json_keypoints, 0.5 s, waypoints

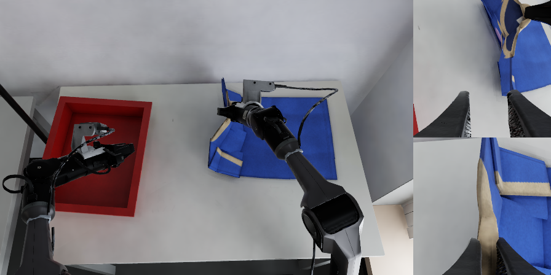R 505 -63 144, 54 31 -79, 11 -95 -30, 12. L 350 216 230, 53 -66 -53, -31 -74 60, 28. Camera 12 17 1035, 42 0 -91, 0 -100 0
{"right": {"points": [440.5, -100.1, 238.0, 503.2, -47.9, 148.5, 506.8, -78.4, 139.0]}, "left": {"points": [286.3, 294.5, 293.5, 343.0, 198.1, 243.8, 357.6, 233.2, 215.2]}}

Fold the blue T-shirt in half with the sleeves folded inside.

{"right": {"points": [435.2, -184.3, 293.0, 506.9, -130.6, 212.5, 508.3, -148.7, 204.2]}, "left": {"points": [286.2, 294.4, 293.7, 342.9, 198.0, 244.1, 357.6, 233.2, 215.3]}}
